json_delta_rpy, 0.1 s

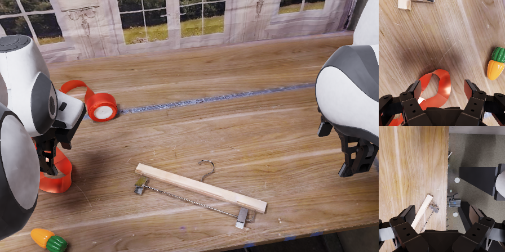R 320 -253 305, -3 0 -100, -100 0 3, 85. L 525 286 137, -3 1 -100, -92 38 3, 68. Camera -16 77 860, 62 -12 -78, -18 -98 0

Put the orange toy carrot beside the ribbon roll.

{"left": {"position": {"x": -8.0, "y": 3.1, "z": -1.3}, "rotation": {"roll": -0.1, "pitch": -0.1, "yaw": -0.9}}}
